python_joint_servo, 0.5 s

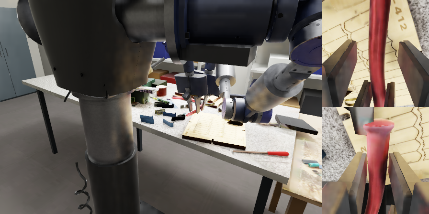R joints 142 -100 -93 -71 7 126 32, 448 -79 126, -11 10 -99, -6 -99 -9, 18. L joints -2 91 15 -84 -85 65 89, 398 -70 129, 10 -16 -98, 21 97 -14, 34. Camera -393 -412 503, 76 51 -39, 56 -83 1
right.servo_j([2.484, -1.740, -1.622, -1.238, 0.127, 2.205, 0.566])
right.gripper.move(0.018)
left.servo_j([-0.033, 1.580, 0.265, -1.472, -1.484, 1.140, 1.555])
left.gripper.move(0.034)

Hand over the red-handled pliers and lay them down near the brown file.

right.gripper.move(0.000)
left.servo_j([-0.059, 1.572, 0.243, -1.489, -1.503, 1.164, 1.554])
left.gripper.move(0.040)
